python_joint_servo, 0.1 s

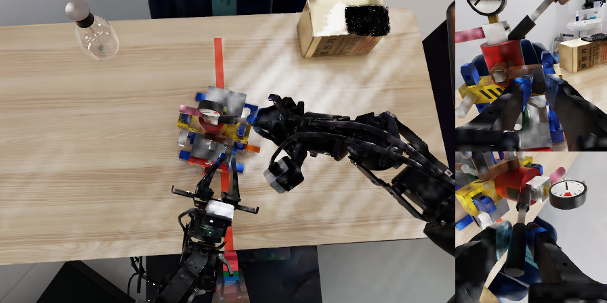R joints 40 55 -53 104 -42 33 26, 316 -55 239, 37 71 -60, 31 51 80, 13. L joints 11 -5 37 71 1 26 -42, 273 -10 164, 93 -31 18, -28 -94 -18, 12. Camera 154 1 750, 22 -2 -98, -5 -100 1
right.servo_j([0.700, 0.963, -0.918, 1.819, -0.736, 0.576, 0.451])
right.gripper.move(0.013)
left.servo_j([0.197, -0.091, 0.651, 1.238, 0.019, 0.448, -0.726])
left.gripper.move(0.012)

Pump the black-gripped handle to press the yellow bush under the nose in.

right.servo_j([0.701, 0.967, -0.917, 1.819, -0.738, 0.577, 0.454])
right.gripper.move(0.026)
left.servo_j([0.211, -0.103, 0.658, 1.291, 0.035, 0.454, -0.673])
left.gripper.move(0.000)
